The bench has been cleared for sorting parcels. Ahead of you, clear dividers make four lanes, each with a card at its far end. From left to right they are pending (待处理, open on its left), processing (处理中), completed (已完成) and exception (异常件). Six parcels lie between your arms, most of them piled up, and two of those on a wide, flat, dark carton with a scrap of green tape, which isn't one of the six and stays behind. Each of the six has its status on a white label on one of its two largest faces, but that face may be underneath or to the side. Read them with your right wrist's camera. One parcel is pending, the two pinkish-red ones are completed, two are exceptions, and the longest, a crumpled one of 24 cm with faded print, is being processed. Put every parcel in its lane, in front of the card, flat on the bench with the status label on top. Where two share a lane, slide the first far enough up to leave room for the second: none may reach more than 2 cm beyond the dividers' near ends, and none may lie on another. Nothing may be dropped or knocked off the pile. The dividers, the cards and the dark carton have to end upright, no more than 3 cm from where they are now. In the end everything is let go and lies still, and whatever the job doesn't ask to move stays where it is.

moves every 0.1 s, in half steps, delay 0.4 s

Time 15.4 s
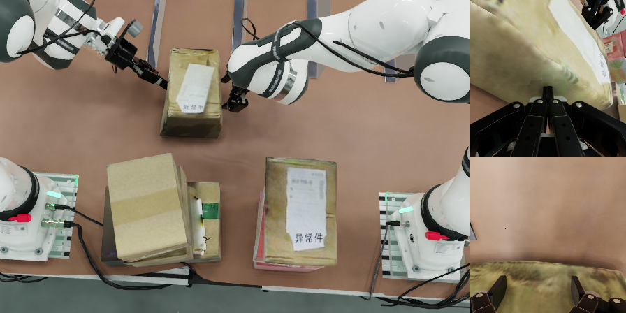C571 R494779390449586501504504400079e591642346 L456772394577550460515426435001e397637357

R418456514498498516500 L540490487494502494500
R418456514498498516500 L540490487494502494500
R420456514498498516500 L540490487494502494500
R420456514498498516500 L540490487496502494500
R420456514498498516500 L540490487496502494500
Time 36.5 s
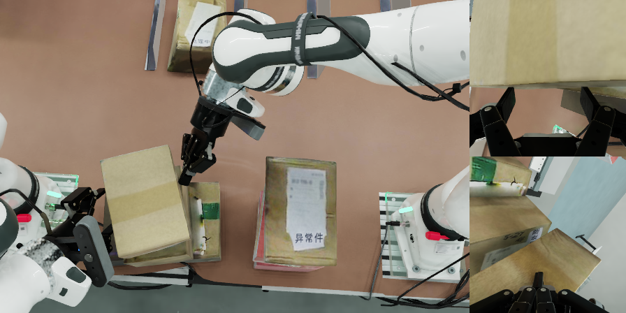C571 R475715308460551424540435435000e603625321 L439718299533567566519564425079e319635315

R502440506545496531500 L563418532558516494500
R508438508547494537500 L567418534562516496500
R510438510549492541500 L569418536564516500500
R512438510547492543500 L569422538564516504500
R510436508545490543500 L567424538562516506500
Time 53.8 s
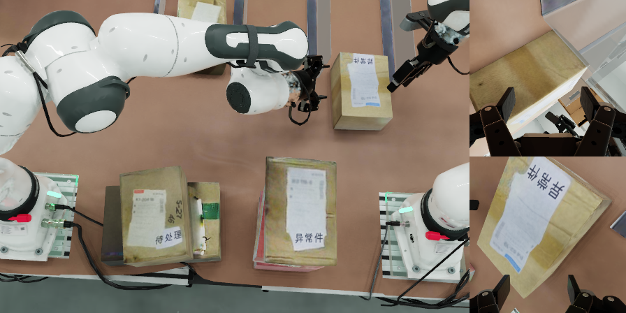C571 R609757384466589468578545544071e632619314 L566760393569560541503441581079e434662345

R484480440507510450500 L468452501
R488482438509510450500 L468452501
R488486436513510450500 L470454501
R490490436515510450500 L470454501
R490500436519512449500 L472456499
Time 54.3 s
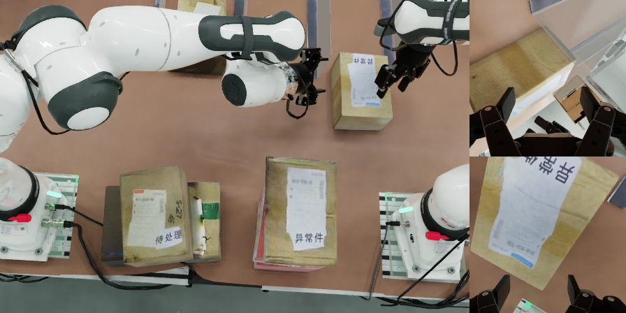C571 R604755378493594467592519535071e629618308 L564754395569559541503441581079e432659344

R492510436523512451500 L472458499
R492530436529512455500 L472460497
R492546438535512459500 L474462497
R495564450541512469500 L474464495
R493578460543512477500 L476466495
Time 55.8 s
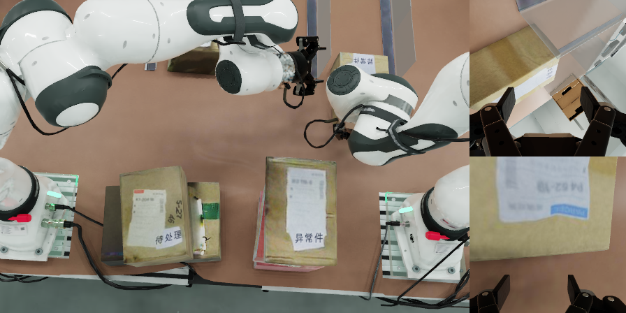C571 R593776357539592503592461495071e618619306 L561746397569560541503442581079e428653343

R506490578514492506500 L490494498
R506494580514494506500 L496502498
R502500584514492508500 L502508500
R498504572512492508500 L504506500
R498508578510494508500 L506504502
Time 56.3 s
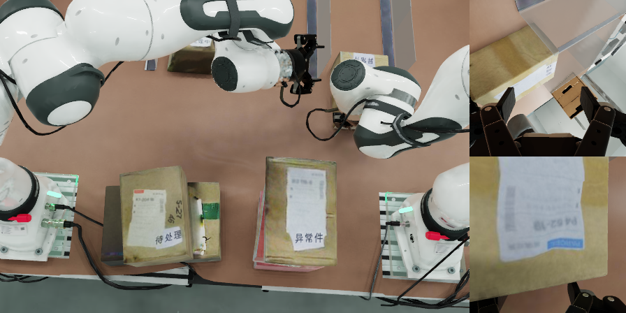C571 R593774368536593509593465493071e618619308 L559742396569560540504441581079e426651343

R496510584510494508500 L508502502
R494510572508494508500 L508502502
R494512578508494508500 L508502504
R492512586510492508500 L508502504
R492510574510492508500 L506502504
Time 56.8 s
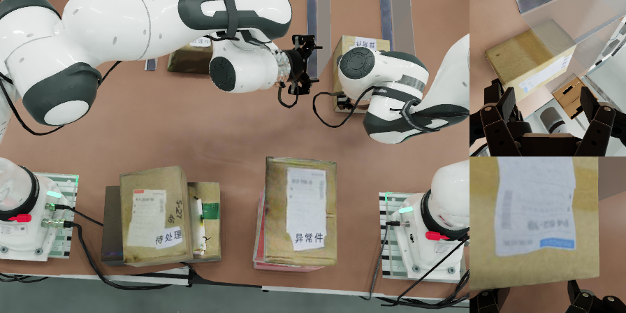C571 R595773381534592518594467493071e619619313 L558743396568561540505442581079e426650342

R492510580510494510500 L506502504
R492510586512492510500 L506502504
R492510572510494508500 L506502504
R494510578510494508500 L506502504
R492512584510492508500 L504500502
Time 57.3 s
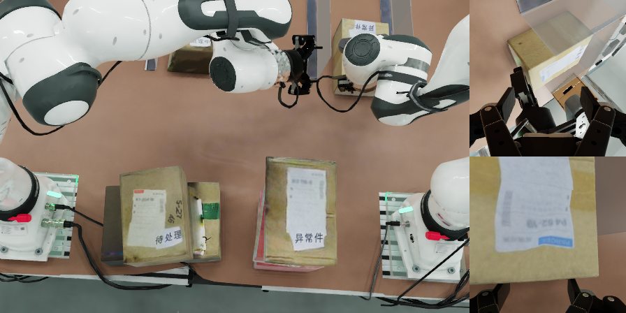C571 R596773395530592525595471492071e620621321 L558743396568561540505442581079e426650342

R492510574510492508500
R492512580510492508500
R492512586510492510500
R492510572510492508500
R492510580510492508500
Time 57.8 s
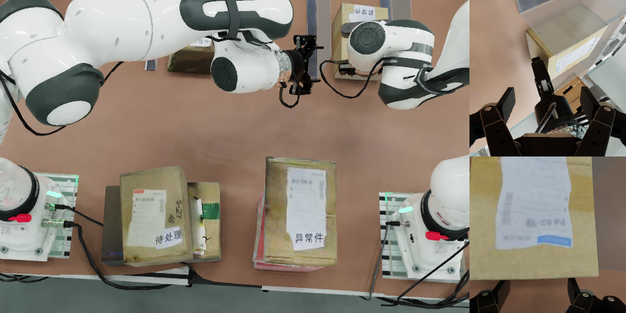C571 R597773410527591532596474492071e622623330 L559743396569561540505442581079e426651343

R492510586512492508500
R492510574510492508500
R492512580510492508500
R494512586512492508500
R492510574510492508500
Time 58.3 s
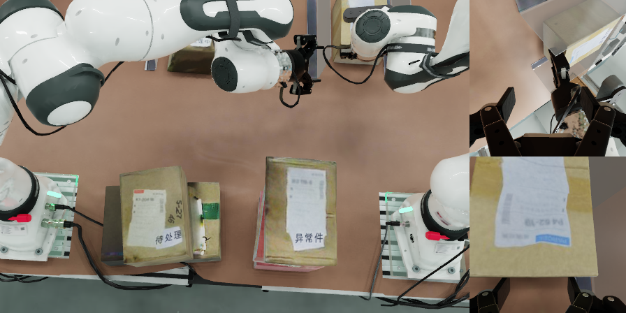C571 R598773422524589538597477492071e624625337 L559743396569561540505441581079e427651343

R492510580510492508500
R492510586512492508500
R492510574510492508500
R492512580510492508500
R492512582510492508500
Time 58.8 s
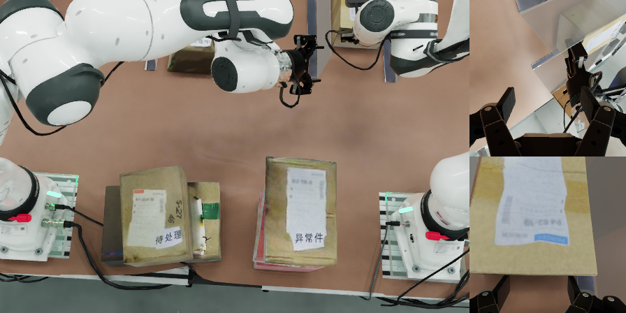C571 R599773438521587545598481492071e626629345 L559743396569561540505441581079e427651343

R492512574510492506500
R492512570510492506500
R490512562508492506500
R490510554508492506500
R489508548508492506500
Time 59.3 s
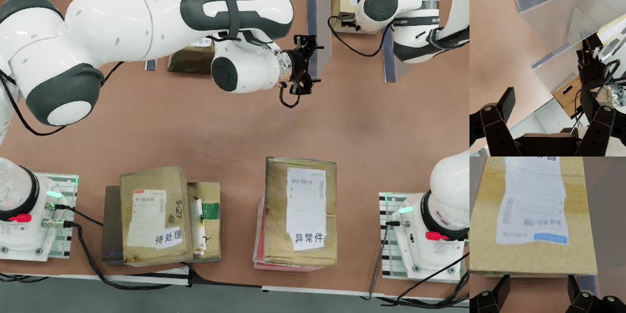C571 R600772450518585550598484492071e627633351 L559743396569561540505441581079e427651343

R491508540506492504500
R491508526504492504500
R491508522504492502500
R491508520504492500500
R491508522504492500500
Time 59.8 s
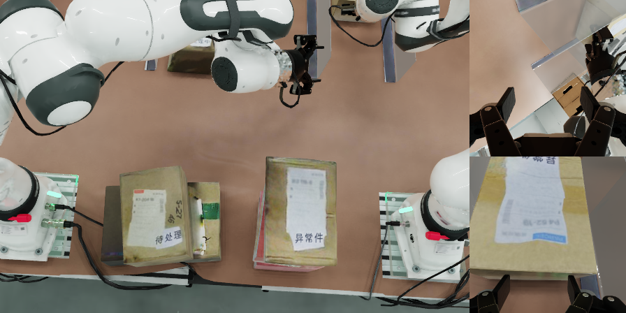C571 R600773460516582554599487491071e628637356 L559743396569561540505441581079e427651343

R491508524504492500500
R493508526504494500500
R493508520502494500500
R492508514502494500500
R492508510502494500500
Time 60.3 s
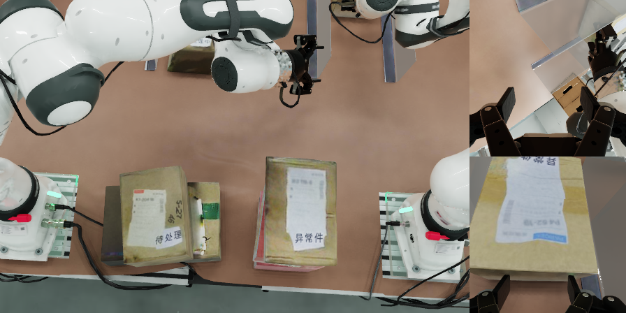C571 R600773463515582556599487491071e628638357 L559743396569561540505441581079e427651343

R492506506502492498500
R492506506500492498500
R492506504500492498500
R492506504500494500500
R492506504500494500500
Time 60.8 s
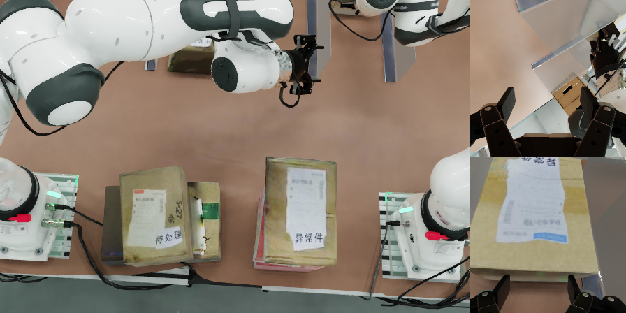C571 R600773465515581556599488491071e628639358 L559743396569561540505441581079e427651343

R492504502
R494502500
R496500500
hold
hold
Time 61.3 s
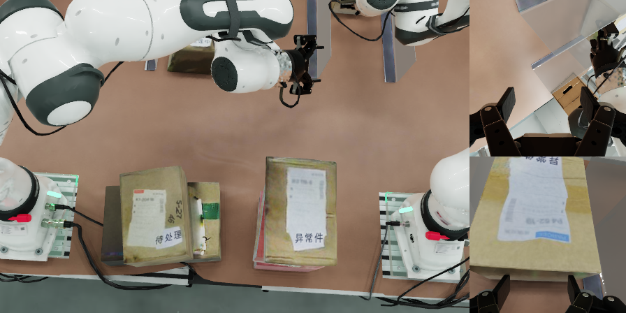C571 R599774465514581556599487494071e628640359 L559743396569561540504441581079e426651343

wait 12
R500484488 L500498498
R499472478500500498500 L500496496
R495454454494496494500 L496484486
R490440428490494488500 L493472476
R492442422488494488500 L491470474
R491446402484494484500 L487458464
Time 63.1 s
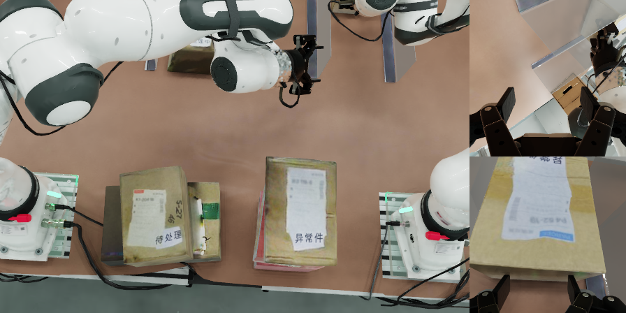C571 R598774466513581557599488495071e627639358 L559743396569561540504442581079e426650342

R497454390479492481500 L485452456
R499458380475490477500 L483446450
R498462374471488477500 L478440447
R500464370469486477500 L474436447502496502500
R505468380471488479500 L473442455
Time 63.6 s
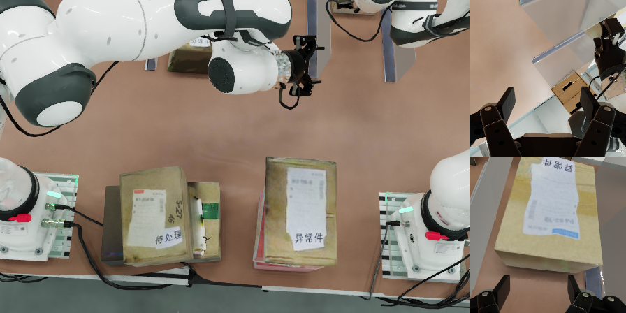C571 R594766458513584552599484502071e626633351 L558737391570560539504442581079e423646340

R507472378469486481500 L473440453
R506474376467486483500 L473438451500496502500
R509478390470488485500 L475446457
R509476388468486487500 L477444453500498500500
R509476382464484487500 L477442449
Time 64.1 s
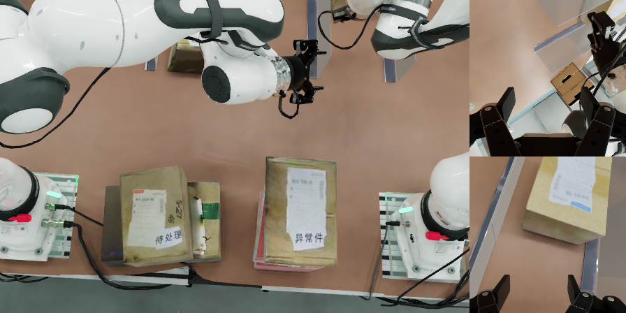C571 R589760441517590540596475516071e624627339 L556726381570559540503442581079e417638334

R509480396468486489500 L481450459
R507476392466484493460 L481446457500498500500
R503476384462484497460 L481442455500496498500
R505480398468486497460 L485454462
R503474394466486501460 L487450458500496498500
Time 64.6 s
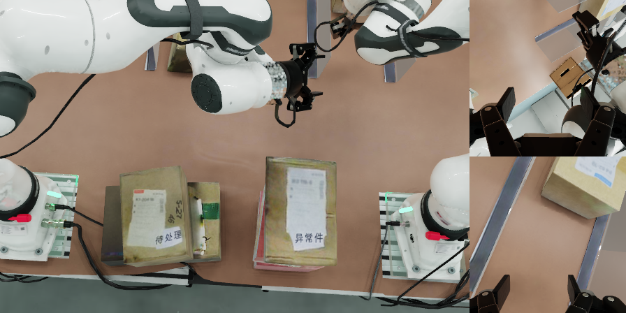C571 R586756425519596522591475532071e622622328 L552714371571558540501442582079e408631329

R501472386460484503462 L487446456498496496500
R501478404468488503469 L489460468
R501474404466488507483 L489458466498498498500
R497470396462488511500 L489456464498496496500
R497466388454486517500 L489452460496496494500
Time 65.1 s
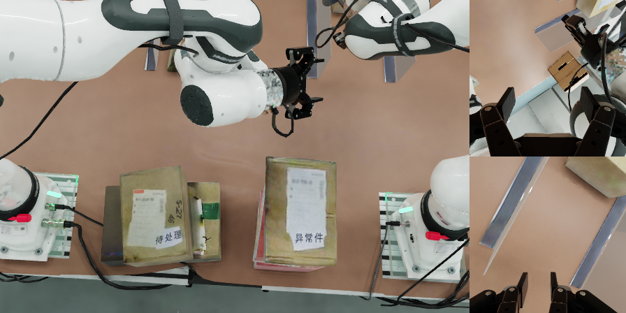C571 R585752412516599506588483545017e621621321 L550706364572556542498442581079e402627325

R495458388453486521500 L489448456496496492500
R493452392453488525500 L489450456494494490500
R489450396453488529500 L487452458494494490500
R487450398453490531500 L487458460494494490500
R485450398455490533500 L489460462494494490500
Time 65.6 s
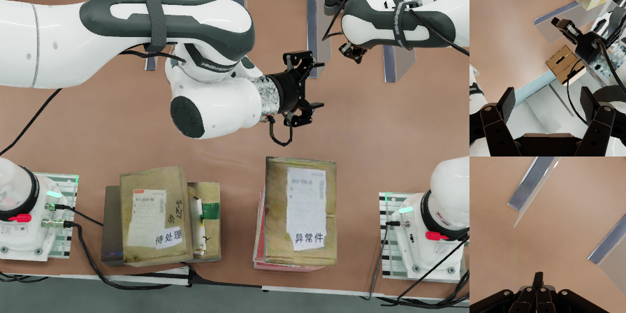C571 R584747396508598482584503554000e621619315 L548697356574553542495442581079e395624322

R481450400455492535500 L489464462494494490500
R479448401455492535500 L489466462496496490500
R479446401455494537500 L487468462496496490500
R477446401455494539500 L487468464496498490500
R475444403455496541500 L485470462496498490500
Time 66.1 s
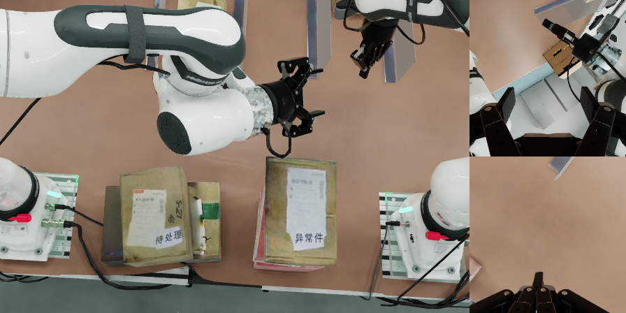C571 R584741383496591459578529555000e622619313 L546690349576549543490444582079e390622319

R475444403457496541500 L485472462496498490500
R473444403457498541500 L481474461498498492500
R471446401457498541500 L479476457498498492500
R471450397455500543500 L477478453498500494500
R471452393455502543500 L475480451496500494500
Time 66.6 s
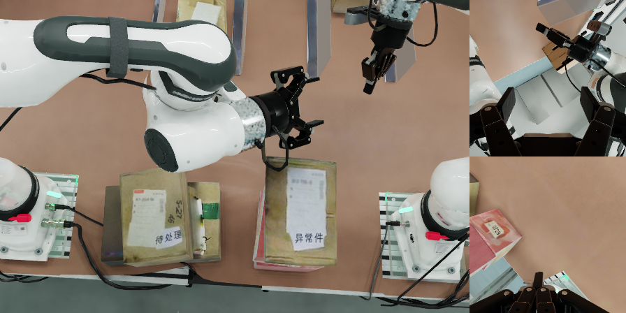C571 R583733368481575437568557547000e624619313 L544686342578546543485447583079e385621317

R469454391455502543500 L471484449
R467454391457502543500 L467486449496502498500
R469462413465502535500 L473490459
R467464413467504535500 L469492457
R463460409467504535500 L467496453496500502500
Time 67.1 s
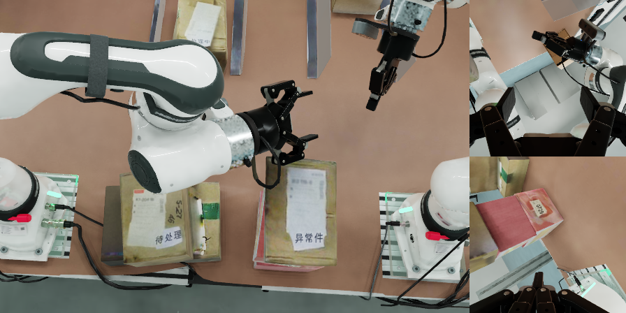C571 R580723350468550420551581530000e625619314 L539683332579544542484448584079e379620315

R463460413469504533500 L469498453
R463460407469504533500 L462500447494500504500
R459458401469504533500 L458500443494502506500
R457456395469504533500 L456500441494502506500
R457458391471504533500 L452502439496504508500
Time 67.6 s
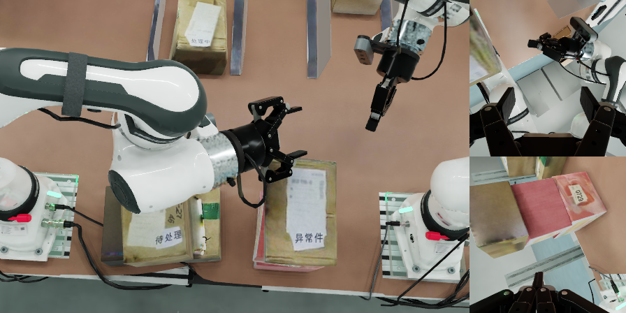C571 R577719337462532413538591516000e625619314 L534683324580544541486447584079e374619313

R455458389473504531500 L450502437496504510500
R455458389475504531500 L450504437496506512500
R465464413481504525500 L463500453498504510500
R465464413483504523500 L463500453498504510500
R463460409483506523500 L458504447498506512500
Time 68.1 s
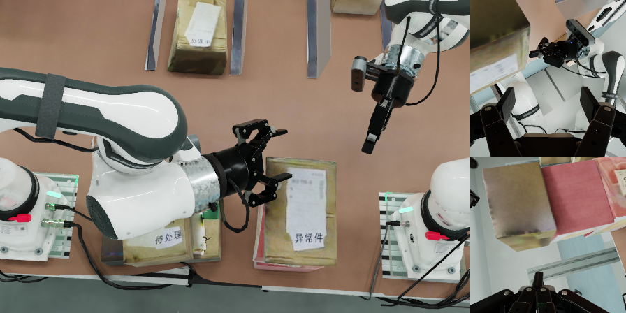C571 R570714320458508410521598499000e625619314 L525685312580547539489448585079e367619312

R461458403483506525500 L456506441496506512500
R470466415487506520500 L465502451496506510500
R474468421489506518500 L467498457498506510500
R474470431490506516500 L471498461498504510500
R476470435492506516500 L473498463496504510500
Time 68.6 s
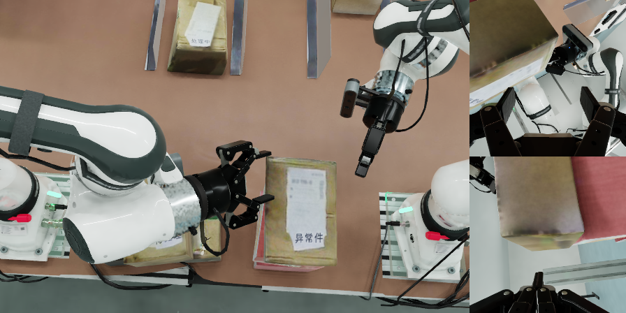C571 R565711309458494410511599489000e624619313 L519688304578550537494447585079e362619311

R478472441492506514500 L477498465496504508500
R480472447494506512500 L481496469496504508500
R485474458494506510500 L485494476496504506500
R487476462496506510500 L489492478496504506500
R489476464496506510500 L489492478496504506500
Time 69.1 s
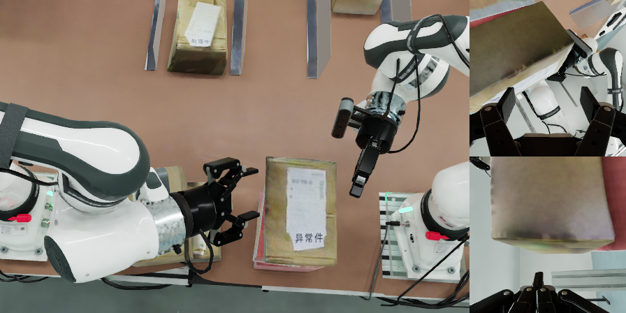C571 R562709299458486410504598483000e623619311 L513689297577553536497447585079e358619311

R487476462496506510500 L489492476496504508500
R487476460496506510500 L487492474496504508500
R487478460496506510500 L487492474496504506500
R491478466496506508500 L491490478496504506500
R493480472496506506500 L493490482496502504500
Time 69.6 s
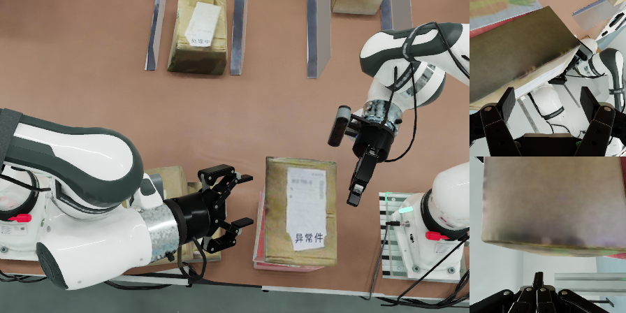C571 R560708295459483411501598481000e622619310 L511690295577554535499447585079e357620311

R493480476498506506500 L496488486496502504500
R493480478498506506500 L498488488496502504500
R493480478498506506500 L498488488494502504500
R495480478498506506500 L498488488494502504500
R497484480500504506500 L500488490
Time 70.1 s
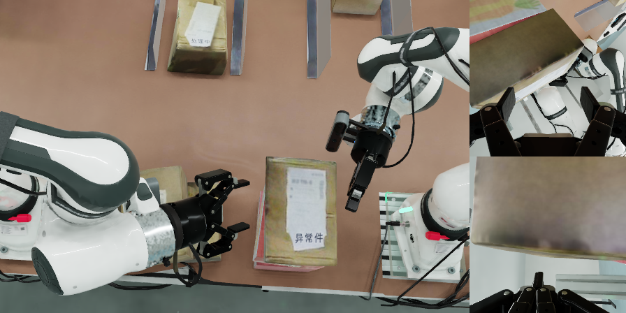C571 R559707293459482411500598480000e622619309 L510691293576555535500446584079e356620311

R500490486 L502490492
R500496494 L506494496
L506498498
L508500500
R498500504 L506502498
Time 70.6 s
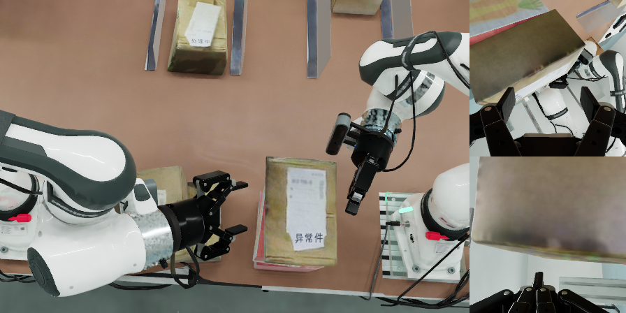C571 R558705290457480412497598479000e622618307 L508690292576556533501448585079e355620311

R498500504 L506502498
R498500504 L506504496
R498500504 L506504496
R498500504 L506504496
R498500504 L506504496
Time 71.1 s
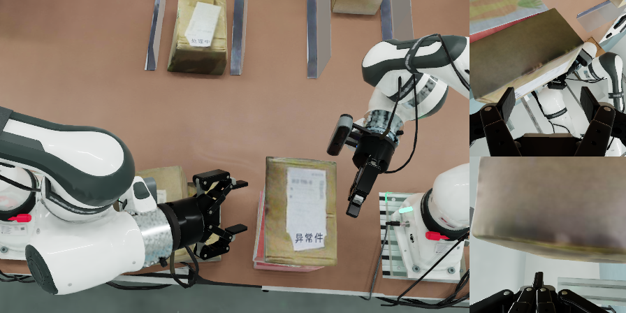C571 R559705290457481412497598480000e623618304 L509689292576557533502448585079e355620312

R498500504 L506506496
R498500504 L504506498
R498500504 L504504498
R498500504
R498500504
R498500504
R498500504
R498498504
R498500504
hold
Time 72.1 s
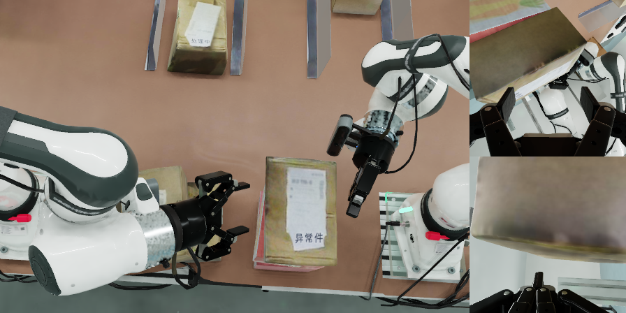C571 R559705290457480412497598479000e623618304 L509689292575557533502448586079e356620312

hold
hold
hold
hold
R504502500 L500512502
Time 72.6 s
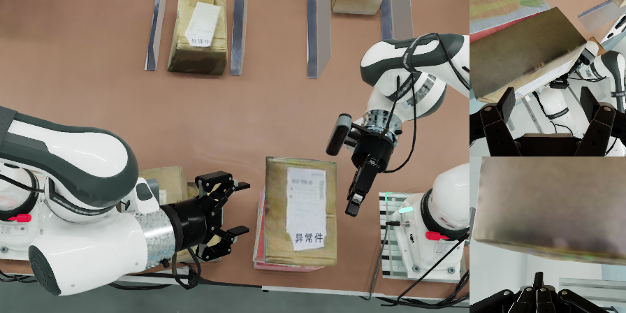C571 R558705290457479412497598479000e622618305 L509689292575557533502448586079e356620312

R506504498 L500526502
R510510498 L502554502
R512514498 L504578502
R514524498 L506596504
R516532498 L508606502
R518532497 L508584500
R516538498 L512582498
R512544500 L514580500
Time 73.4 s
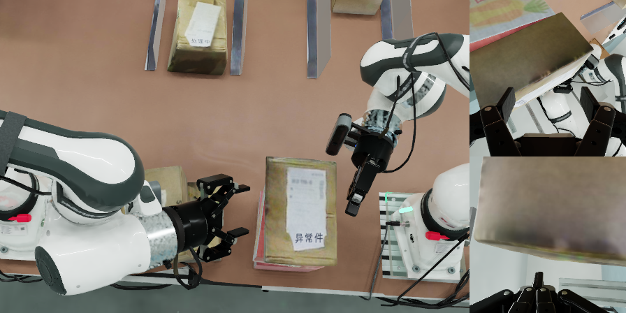C571 R558705290457479412496598479000e622619307 L510699292575558532503448586079e360619311

R502544500 L524566499
R492538500 L530554497
R484526500 L538530497
R478518499 L542510495
R474514497 L542500497502500494500
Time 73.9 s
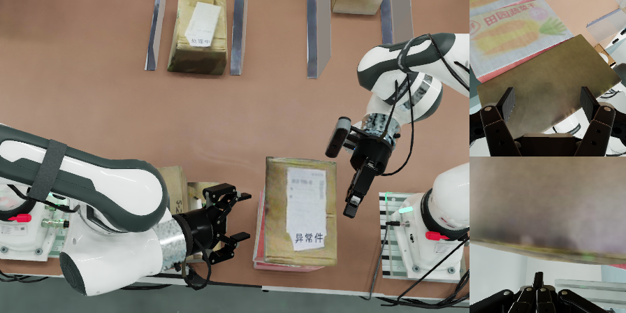C571 R558710290455479413496598479000e621619312 L511714292574558533503448585079e369619310

R470510497 L540494497502500494500
R470508499504500498500 L536492499502500492500
R472508503502502498500 L532488501502500492500
R470508507502504496500 L532486503502500492500
R464506511502508496500 L536484503504500492500
